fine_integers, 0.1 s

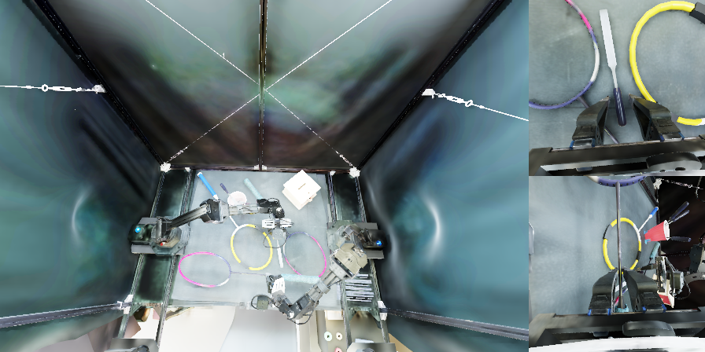R -189 -50 93, 63 50 -59, 70 -4 71, 7. L 25 -97 12, -45 -2 -89, -7 100 1, 33. Camera -234 -14 1242, 45 -1 -89, 2 -100 2
-18855,-5004,9289,16950,20408,13143,710,2455,-9665,1196,948,-26764,40,3262

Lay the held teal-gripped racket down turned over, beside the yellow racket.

-17409,-5127,11982,13378,18827,14961,0,2237,-9249,6111,2071,-26257,-486,3766
